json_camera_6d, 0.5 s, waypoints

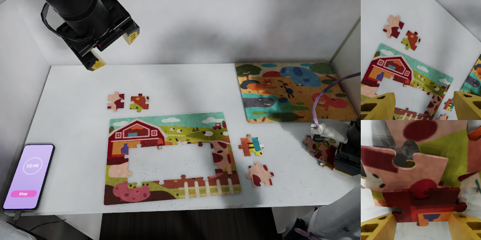R 403 96 621, 10 62 78, 52 -70 49, 49. L -124 -131 471, 12 20 97, 77 -64 4, 56. Camera 571, 2 -56 -83
{"right": {"position": [0.403, 0.096, 0.621], "rotation": [-0.849, -0.353, 0.394, 0.519, -0.703, 0.487], "gripper": 0.049}, "left": {"position": [-0.124, -0.131, 0.471], "rotation": [-0.630, -0.742, 0.228, 0.768, -0.640, 0.041], "gripper": 0.056}}

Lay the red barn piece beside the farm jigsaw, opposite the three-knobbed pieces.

{"right": {"position": [0.401, 0.098, 0.619], "rotation": [-0.844, -0.360, 0.397, 0.526, -0.697, 0.487], "gripper": 0.044}, "left": {"position": [-0.124, -0.131, 0.471], "rotation": [-0.630, -0.742, 0.228, 0.768, -0.639, 0.042], "gripper": 0.056}}
